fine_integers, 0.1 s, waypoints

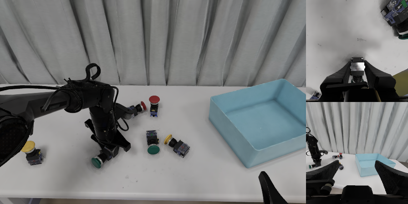R 182 -275 223, 99 12 -2, 12 -99 6, 101. L 386 101 21, -2 0 -100, -58 -81 1, 34. Camera -13 -28 569, 75 0 -67, -1 -100 0
18200,-27504,22263,-22067,-1901,-21683,10060,38567,10147,2092,29850,-9609,-278,3414

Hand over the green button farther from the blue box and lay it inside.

18200,-27505,22264,-22067,-1902,-21684,10060,38304,10480,1311,29978,-9681,-430,0
